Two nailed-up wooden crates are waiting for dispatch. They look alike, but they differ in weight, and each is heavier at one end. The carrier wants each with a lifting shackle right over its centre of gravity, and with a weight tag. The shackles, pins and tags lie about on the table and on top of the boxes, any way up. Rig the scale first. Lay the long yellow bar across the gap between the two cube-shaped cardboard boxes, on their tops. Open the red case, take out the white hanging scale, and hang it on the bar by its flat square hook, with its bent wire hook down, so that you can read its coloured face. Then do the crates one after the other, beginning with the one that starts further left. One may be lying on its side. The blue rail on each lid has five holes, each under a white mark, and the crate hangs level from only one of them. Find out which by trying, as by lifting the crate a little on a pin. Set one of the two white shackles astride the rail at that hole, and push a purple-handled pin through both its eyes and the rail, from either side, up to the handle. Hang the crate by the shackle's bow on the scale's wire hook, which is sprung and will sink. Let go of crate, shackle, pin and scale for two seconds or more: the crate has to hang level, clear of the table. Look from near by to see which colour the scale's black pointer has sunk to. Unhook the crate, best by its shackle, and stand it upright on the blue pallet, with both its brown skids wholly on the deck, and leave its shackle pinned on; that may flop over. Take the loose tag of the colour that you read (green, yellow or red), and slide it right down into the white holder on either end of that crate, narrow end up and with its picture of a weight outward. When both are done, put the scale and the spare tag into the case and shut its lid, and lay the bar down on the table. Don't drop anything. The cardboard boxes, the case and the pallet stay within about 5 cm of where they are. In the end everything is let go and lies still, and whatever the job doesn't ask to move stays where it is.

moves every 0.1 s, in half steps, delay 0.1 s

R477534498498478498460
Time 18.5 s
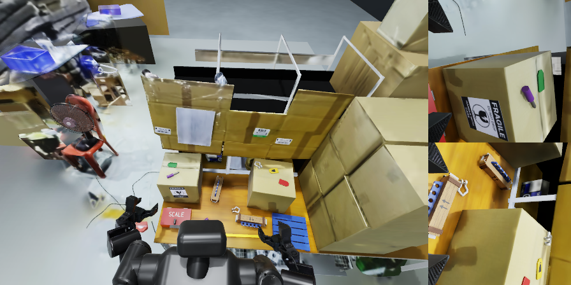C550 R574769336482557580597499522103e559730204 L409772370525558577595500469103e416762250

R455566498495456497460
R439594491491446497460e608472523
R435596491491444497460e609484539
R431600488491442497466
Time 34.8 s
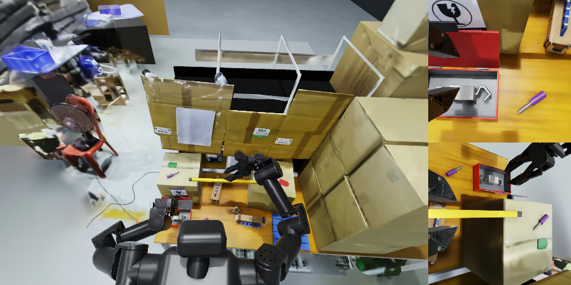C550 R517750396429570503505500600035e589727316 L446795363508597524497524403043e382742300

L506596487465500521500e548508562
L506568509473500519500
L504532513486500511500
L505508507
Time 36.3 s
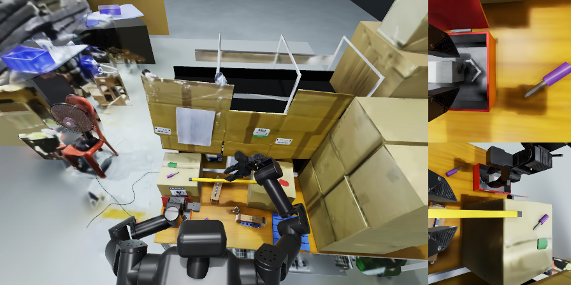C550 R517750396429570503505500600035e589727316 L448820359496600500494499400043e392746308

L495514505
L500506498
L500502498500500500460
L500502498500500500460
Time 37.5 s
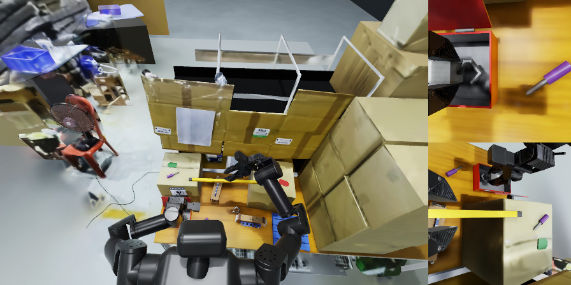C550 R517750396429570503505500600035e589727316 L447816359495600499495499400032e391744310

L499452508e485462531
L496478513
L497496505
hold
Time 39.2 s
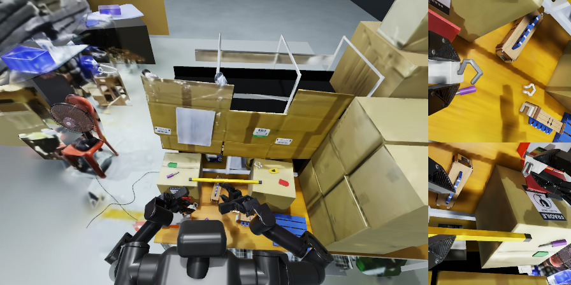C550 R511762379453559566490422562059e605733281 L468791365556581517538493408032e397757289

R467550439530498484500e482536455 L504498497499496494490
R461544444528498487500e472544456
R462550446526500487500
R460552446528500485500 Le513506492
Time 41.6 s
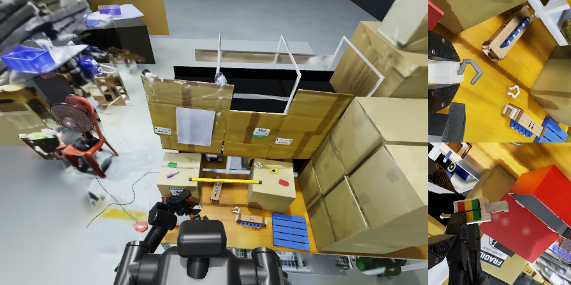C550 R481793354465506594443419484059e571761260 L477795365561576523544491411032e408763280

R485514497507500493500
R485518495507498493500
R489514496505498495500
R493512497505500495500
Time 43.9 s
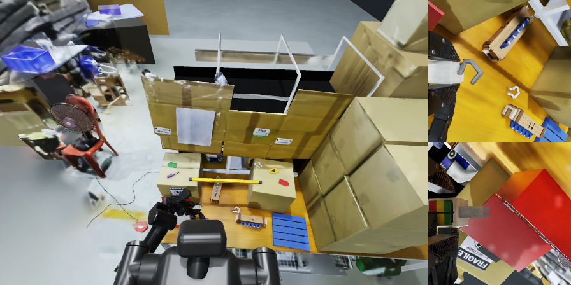C550 R473799361466498594436427475059e556765265 L477795365561576523545491411032e408763280

R496500511
R498500511
R499502506
R501502504
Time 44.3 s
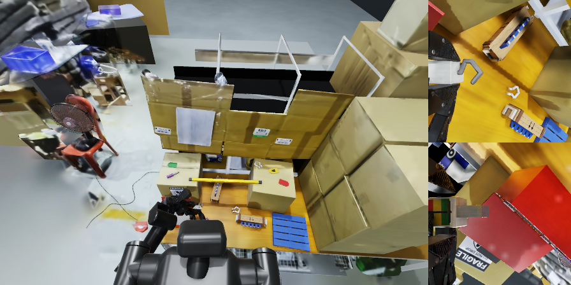C550 R472799363466498594436427475059e556765266 L477795365561576523545491411032e408763280

R500502502500500500460
R500502502500500500460
R500502502500500500460
R498500500500500500460
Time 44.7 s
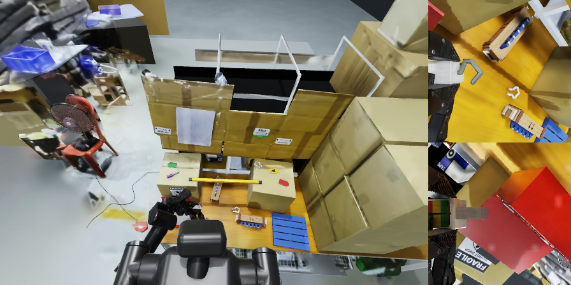C550 R472799363466498594436427475042e556765266 L476795365561576523545491411032e408763280

R500500500500500500460
R500500500500500500460
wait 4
L502500500500500500515
L502500500500500500515
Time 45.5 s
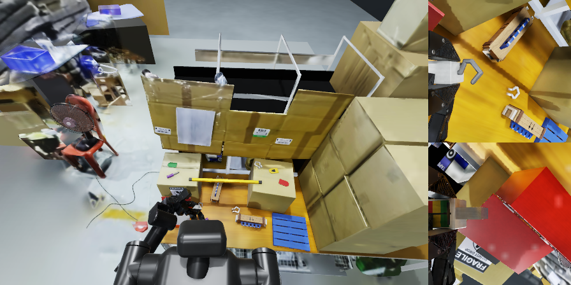C550 R472799363466498594436427475042e555765266 L476795365561576523545491411032e408763280

L502500500500500500514
L498500502500498500506
hold
hold
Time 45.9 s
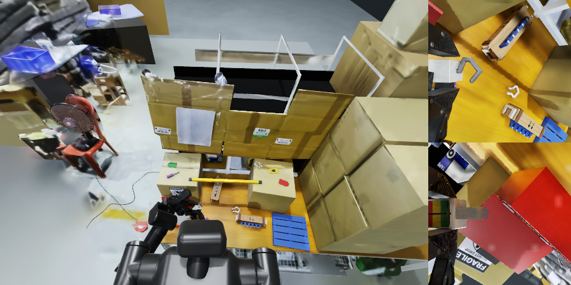C550 R472799363466498594436427475042e555765266 L477794365562575523544491411045e408764280

L496500503
L496500503
L487488498
L477476494
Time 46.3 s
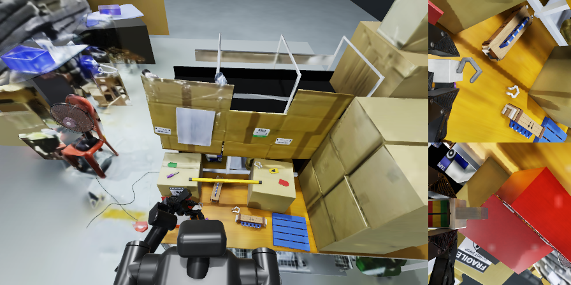C550 R472799363466498594436427475042e555765266 L477794365562575523545491411045e408763280

L472464489506496499500
L473460485509492496500
R514490510496504523490 L462468468516480489500
R526480520492506546490 L445478457521468484500
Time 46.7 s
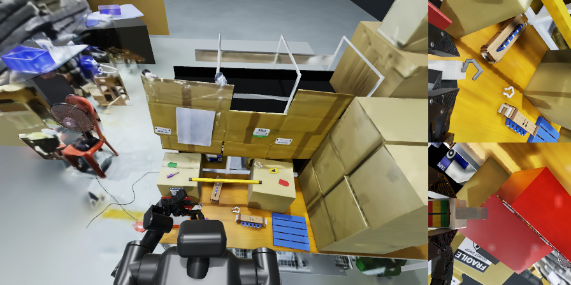C550 R473799364466498594438425476042e555765265 L472786363562572531548496412045e407762272

R533470525492508554490 L435502443515460483500
R535470524492510556490 L427516442510456486500
R537468524492510554490 L426526448508458486500
R535470522490508555490 L426530452506460489500e546420364
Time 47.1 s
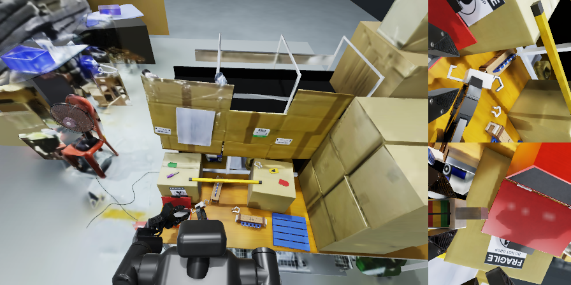C550 R480795369474493596470406485042e555765263 L460783356558558557569502427045e419757239

R537468524492508556490 L432534460503464493500e520426399
R541470525492508554490 L440536462502472498500
R539468525490508555490 L467524475500484498500
R541468525492508554490 L487518486496494499500e470480483
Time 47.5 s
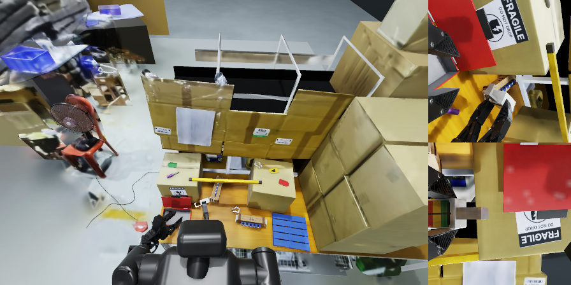C550 R486790373482492598509401493042e556765260 L449787351547552571583501444045e425745221

R539466523492510554490 L498504498e448488495
R540470521492510554490 L499504496
R536466520492508556490e511498492 L499504496
R536468522492508554490e511498494 Le459488499
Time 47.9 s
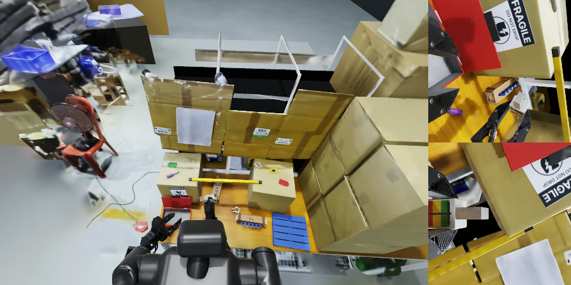C550 R494784378492494599547412499042e557764256 L448788350547553571584500445045e420743219

R535464522494508554490 Le445486502
R534466520492510554490 L499506494
R533470516492510554490 L499504496
R531468517492508556490e498498490 Le460488503
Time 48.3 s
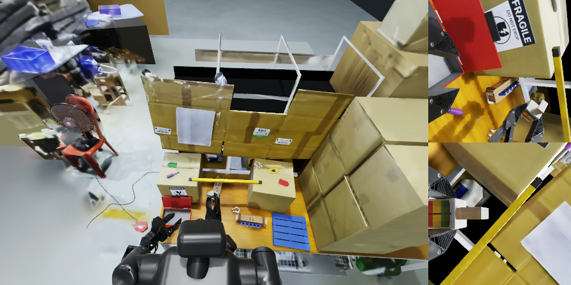C550 R500779382499499600578437500042e557764254 L448788350547553571584500445045e413741219

R531472515492508556490e501498494 Le450486505
R529466515494508554490 L499504496
R527470513491508552490
R525472512491508550490 Le472490505
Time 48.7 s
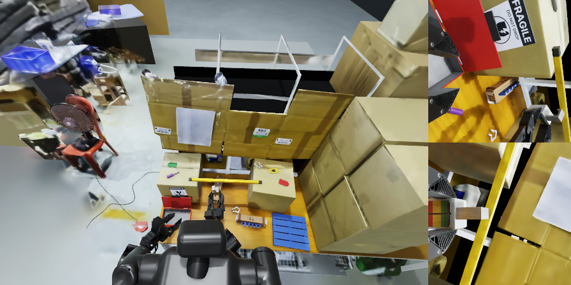C550 R506774385503507600596472499042e556764252 L448788350547553571584500445045e408740220

R522476510493508542490e505500503 Le467488506
R518480507496506533490e519500513 L498504498
R507482507501502516490
R503488504
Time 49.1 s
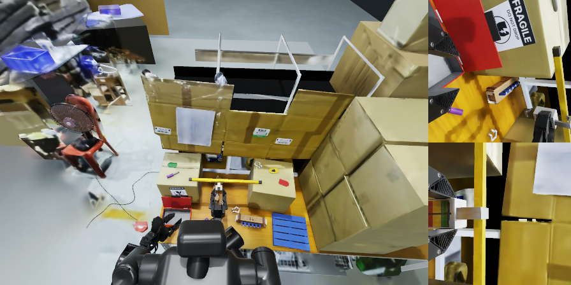C550 R509771387505514599600499495042e555764251 L448788350547553571584500445045e404739221

R500496502
R500496502
R500496502
R500496502
R500496500
R500496500
R500496500
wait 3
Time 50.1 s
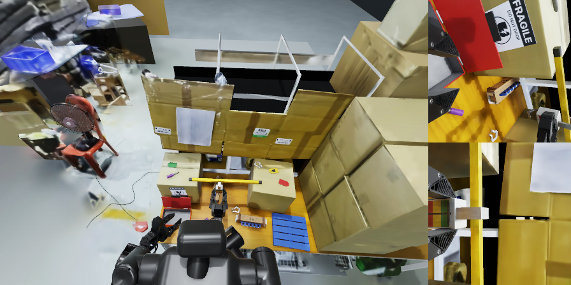C550 R510770387506513599600500494042e555764252 L448788350546553571584500445045e404739221

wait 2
R500502510498500500490
R500506520496500501490
R499504529e513504540
R499504531498500498490e521504547
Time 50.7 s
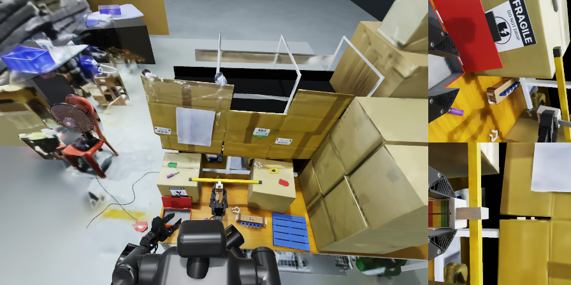C550 R510771389506515599600501494042e555764254 L448788350546553571584500445045e404739221

R500498535
R500498533
R501500526
R500500522e518498533
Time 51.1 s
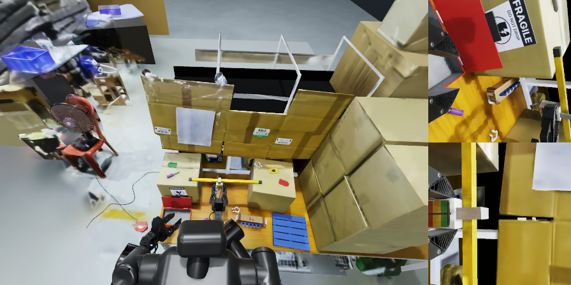C550 R510771395506515599600500494042e557765261 L448788350546553571584500445045e404739221

R498502513e519498527
R499498506
R498506500
R498514500
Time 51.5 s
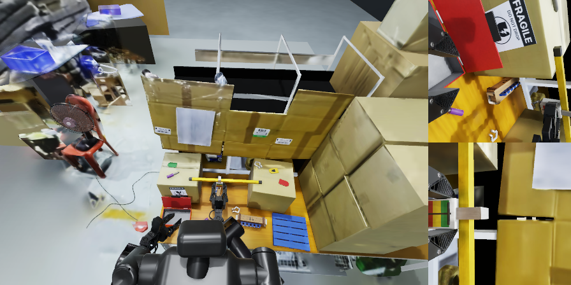C550 R510771397506515599600500494042e559765265 L448788350546553571584500445045e404739221

R498520498
R498520498e516496511
R498514498e516496511
R498504500
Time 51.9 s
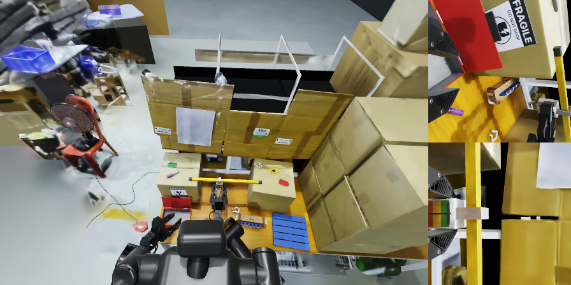C550 R510774397506515599600501494042e560764265 L448788350546553571584500445045e404739221

R498500500500500500522
R498502500500500500522
R498502500500500500520
R498504498498500500509
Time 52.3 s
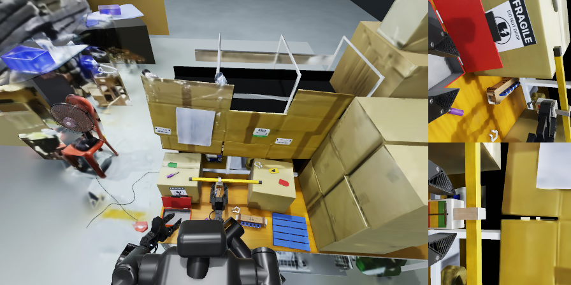C550 R510773397506515599600501494054e561764266 L448788350546553571584500445045e404739221

R498506498
R498504498
R498504498
R498504498
R498504476
R496504456
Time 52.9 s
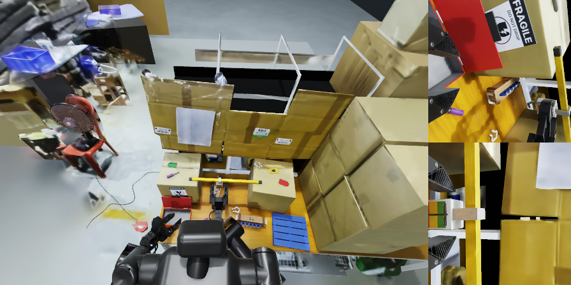C550 R510773397506515599600501494062e561764265 L448788350546553571584500445045e404739221

R495506450
R496506468
R497504474
R497502474e519494491
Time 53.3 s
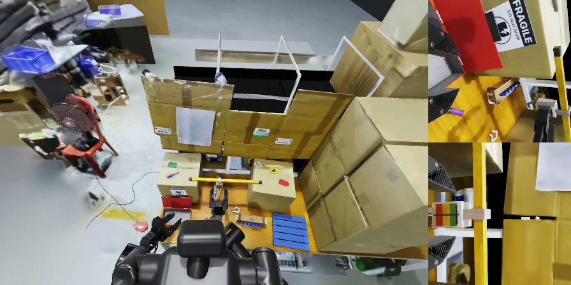C550 R510773390506515599600501494062e563763261 L448788350546553571584500445045e404739221

R497504474e519494491
R496504480
R497502482
R497504484
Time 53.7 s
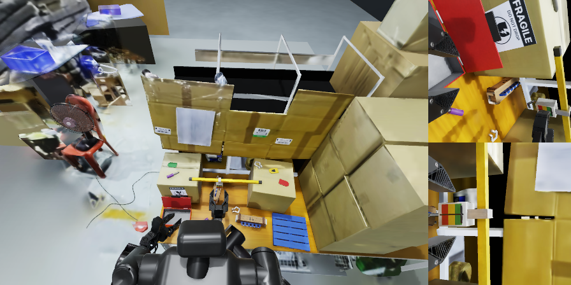C550 R510773386506515599600501494062e565763259 L448788350546553571584500445045e404739221

R498504486
R499504486
R499504486
R498504488
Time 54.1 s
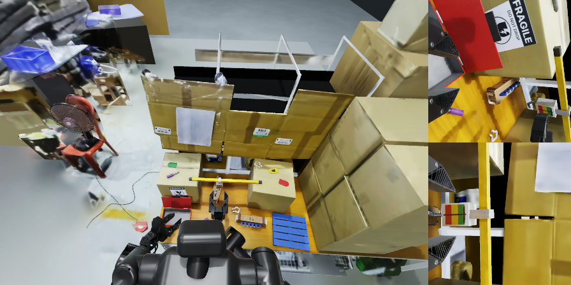C550 R510773383506515599600501494062e566762257 L448788350546553571584500445045e404739221

R499504492
R499502496
hold
R500504498
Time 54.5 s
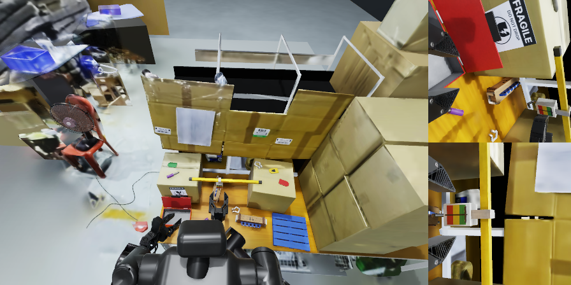C550 R509772382506515599600501494062e566762257 L448788350546553571584500445045e404739221

R500504498
R500504498
R500504498
R500504498
R500504498
R500504498
R500504498
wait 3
R498550511496504499467
R496598521490508500467
R491616540482512501474
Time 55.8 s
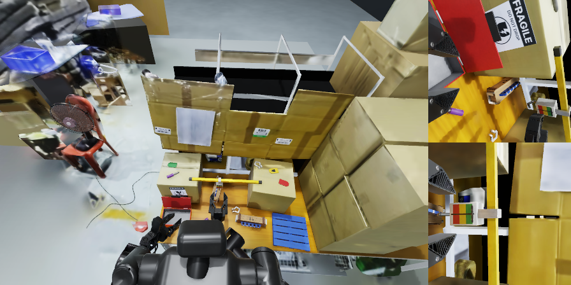C550 R509779383508517598600500492047e564763258 L448788350546553571584500445045e404739221

R488606555480516504490
R489588571482518503500
R490576577482518503500
R491552575486514502500e457500589
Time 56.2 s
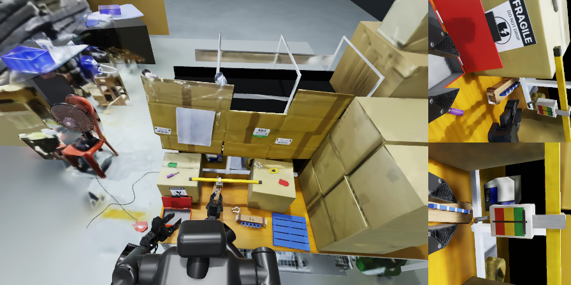C550 R507801393517531593598500482030e551766266 L448788350546553571584500445045e404739221

R492536567491510504500e477494587
R494508546
R495496519
R497496505
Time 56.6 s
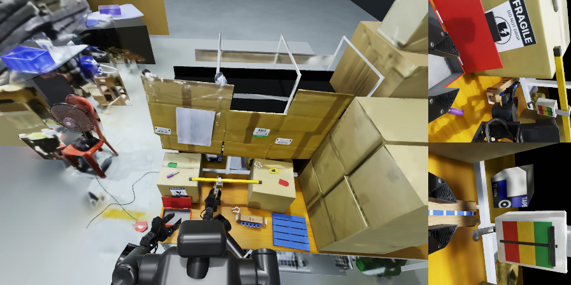C550 R506808403522537590597500476030e545765279 L448788350546553571584500445045e404739221

hold
R496498503
R496496503
R496496503
R498496502
R498496502
R496496503
R496496503
R498496502
R498496502
R498496502
R498496502
R498496502
R498496502
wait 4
R503514516
R508528533
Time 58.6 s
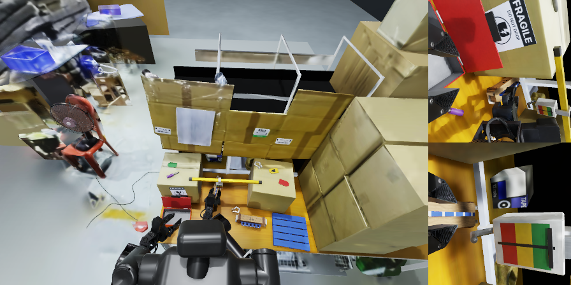C550 R506808404522537590597500476030e545765280 L448788350546553571584500445045e404739221

R512530534498502498500
R511522528e506490546
R507518525e514488546
R509516527
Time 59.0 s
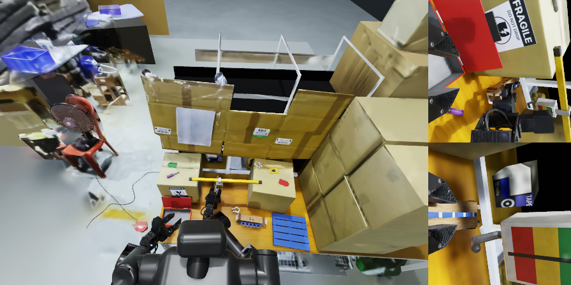C550 R507813409523538590597501475030e543764286 L448788350546553571584500445045e404739221

R505510515
R501506504
R500502500500500500470
R500504500500500500470
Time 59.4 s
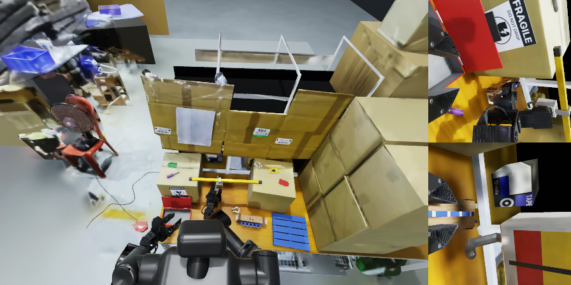C550 R508814412523537590597500475026e544763290 L448788350546553571584500445045e404739221

R500504500500500500479
R500504498500500500492
R500502498500500498492
R500504498500500498492
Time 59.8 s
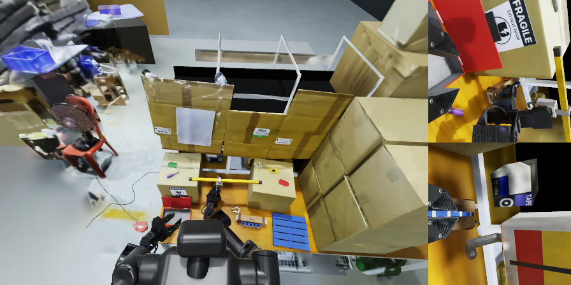C550 R508814412523537590597501475008e544763290 L448788350546553571584500445045e404739221

R497496482
R493492471e529502493
R490490467e533500494
R492486477
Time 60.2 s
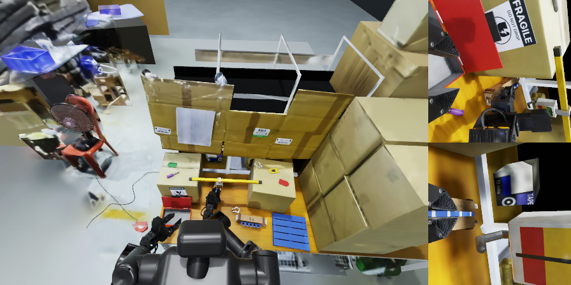C550 R508814408524538589597500474008e546763288 L448788350546553571584500445045e404739221

R493484483
R497492484
R498494486e521498504
R498494488e522496510
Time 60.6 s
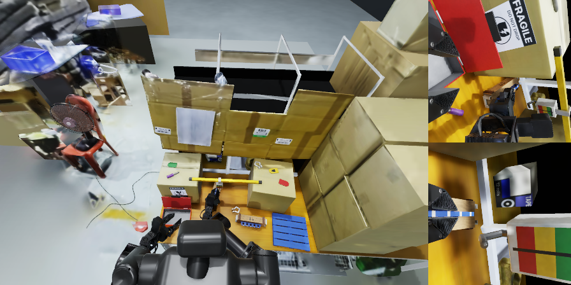C550 R506812405524538590597500474008e549763287 L448788350546553571584500445045e404739221

R497488494
R497488494
R499492492
R499496492
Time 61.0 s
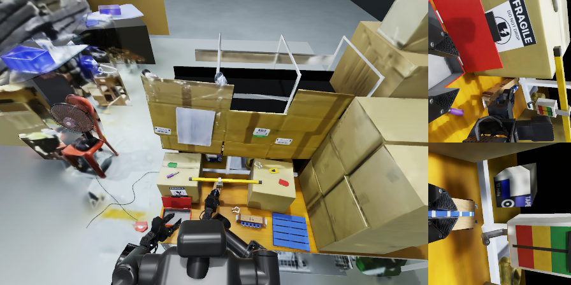C550 R506811403524537590597500475008e551763288 L448788350546553571584500445045e404739221

R499498496e514496508
Re512496510
R501494504
R503496504
